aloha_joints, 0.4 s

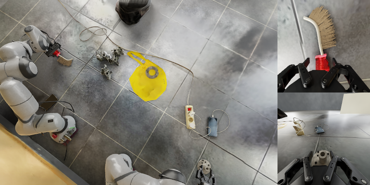R joints -51 43 -30 -110 91 102 -145, 320 -826 64, 86 11 -50, 11 -99 -2, 70. L joints 44 42 3 -97 -4 139 147, 462 767 13, 0 -1 -100, -99 16 0, 88. Camera 318 -238 1240, 18 13 -97, 54 -84 -1
[0.761, 0.738, 0.059, -1.700, -0.070, 2.426, 2.573, 1.00, -0.896, 0.749, -0.525, -1.913, 1.585, 1.788, -2.525, 0.79]

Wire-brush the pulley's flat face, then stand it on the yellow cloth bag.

[0.784, 0.738, 0.035, -1.712, -0.033, 2.452, 2.550, 1.00, -0.880, 0.777, -0.525, -1.895, 1.592, 1.827, -2.525, 0.80]
